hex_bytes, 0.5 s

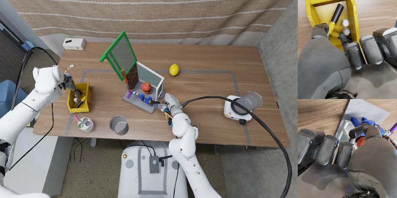R 28 762 333, -60 79 14, -55 -28 -79, 26, tips -54 -144 236, -51 -178 236, -26 -143 137, -5 -145 133, 14 -152 126. L -431 755 389, 3 88 -46, -66 37 66, 31, tips -61 148 217, -60 190 218, -29 154 120, -8 155 117, 11 162 110. Camera 863, -2 91 42, 100 2 0

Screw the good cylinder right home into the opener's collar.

7FE7FC7FE9617FB5AEB40800800800800800800800800800800800800800800800800800800800800800A50800800800800800800800800800800800800800800800
